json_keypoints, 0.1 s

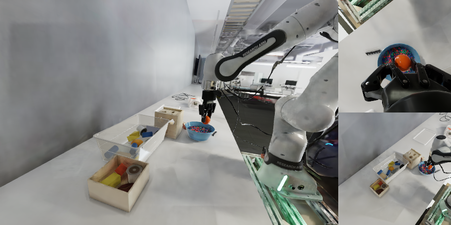R 332 -135 125, -3 2 -100, 53 85 0, 49. Camera 358 622 366, 24 -93 -28, -96 -27 8
{"arm": {"points": [335.6, -136.9, 244.7, 313.7, -164.1, 124.8, 349.9, -105.4, 124.7]}}

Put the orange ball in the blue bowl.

{"arm": {"points": [330.0, -139.3, 218.1, 322.0, -151.3, 98.2, 336.8, -127.2, 98.1]}}
